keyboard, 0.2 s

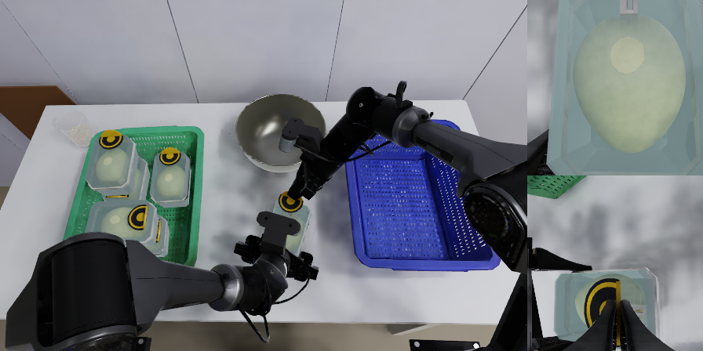R 39 598 305, -54 81 -24, 29 44 85, 2. L 9 688 213, 13 85 51, 95 5 -32, 81. Camera 728, -3 87 50, 100 4 0

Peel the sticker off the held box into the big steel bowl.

R> x2 L> x13
